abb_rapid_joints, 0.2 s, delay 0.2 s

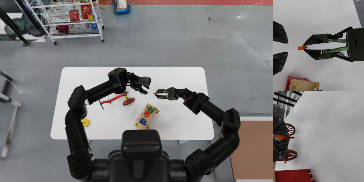R joints -71 -55 99 -84 135 7 -35, 505 -126 104, 21 77 -61, -98 14 -16, 10. L joints -84 24 -94 -80 32 25 -50, 515 -58 151, -1 -53 -85, -96 24 -15, 20. Camera 29 1 1346, 37 1 -93, 1 -100 -1
T_ROB_R: MoveAbsJ [-71.4,-55.1,99.4,-83.6,135.0,7.1,-34.7], vmax, fine, tool0;
T_ROB_R: g_MoveTo 9.5;
T_ROB_L: MoveAbsJ [-84.0,23.8,-94.2,-79.9,32.4,25.4,-49.7], vmax, fine, tool0;
T_ROB_L: g_MoveTo 20.2;

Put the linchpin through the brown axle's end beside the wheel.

T_ROB_R: MoveAbsJ [-66.5,-54.9,98.2,-82.3,131.7,12.6,-30.0], vmax, fine, tool0;
T_ROB_R: g_MoveTo 0.0;
T_ROB_L: MoveAbsJ [-84.0,23.6,-94.2,-79.8,32.4,25.4,-49.8], vmax, fine, tool0;
T_ROB_L: g_MoveTo 19.5;
